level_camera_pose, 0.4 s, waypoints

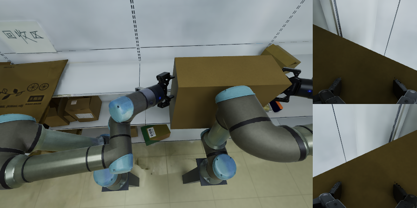R 505 497 429, -73 39 56, 2 84 -55, 88. L 75 498 411, 64 40 66, -3 -84 54, 88. Camera 1757, -1 85 53, 100 1 0
R626624357427539556502584445088 L519624353564540566497416554088

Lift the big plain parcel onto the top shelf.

R624617357427539556502584445088 L517617352564540566497416554088
